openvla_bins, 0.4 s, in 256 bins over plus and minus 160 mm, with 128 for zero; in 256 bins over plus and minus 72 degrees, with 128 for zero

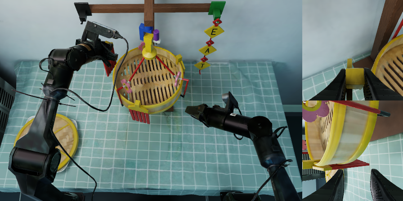R 136 37 751, -71 -19 67, 56 41 72, 29. L -152 -188 775, 31 -38 87, 91 39 -15, 17. Camera 949, -1 -41 -91

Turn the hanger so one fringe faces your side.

136 106 122 174 141 100 72 129 132 136 128 129 131 5
